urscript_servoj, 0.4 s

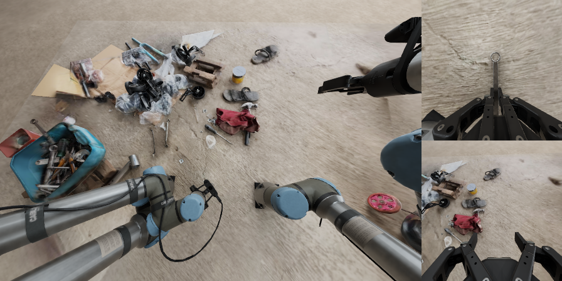R joints -72 -53 -110 -79 83 16, 370 -369 432, 49 0 -87, 0 -100 0, 87. L joints -152 -63 -158 -51 91 -15, -23 73 25, 0 0 -100, -73 -68 -1, 13. Camera 74 -1 760, 30 5 -95, 7 -100 -3
servoj([-1.2551, -0.9333, -1.9284, -1.3824, 1.4411, 0.2766]) # right
rq_move(1) # right
servoj([-2.6570, -1.1060, -2.7533, -0.8830, 1.5814, -0.2660]) # left
rq_move(218) # left

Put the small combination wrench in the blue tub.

servoj([-2.6581, -0.9776, -2.6732, -1.0900, 1.5813, -0.2664]) # left
rq_move(254) # left
